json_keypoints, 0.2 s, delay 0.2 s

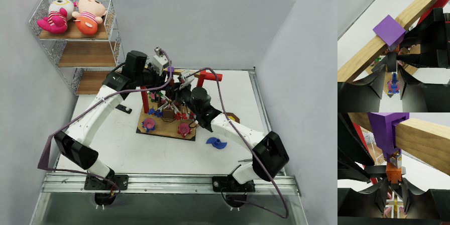R 378 9 283, 79 61 -2, 61 -79 -1, 26. L 355 47 324, 52 -68 -51, -79 -61 0, 27. Camera -160 31 953, 51 -2 -86, 1 -100 3
{"right": {"points": [282.6, -64.6, 285.4, 363.7, 26.7, 282.9, 391.5, -9.3, 282.6]}, "left": {"points": [291.8, 128.8, 384.9, 336.1, 32.6, 323.7, 373.1, 61.2, 323.5]}}

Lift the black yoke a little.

{"right": {"points": [282.8, -64.3, 283.6, 370.7, 18.0, 284.2, 383.1, 2.3, 284.1]}, "left": {"points": [271.7, 154.9, 405.1, 315.5, 59.0, 343.5, 352.0, 86.7, 343.3]}}
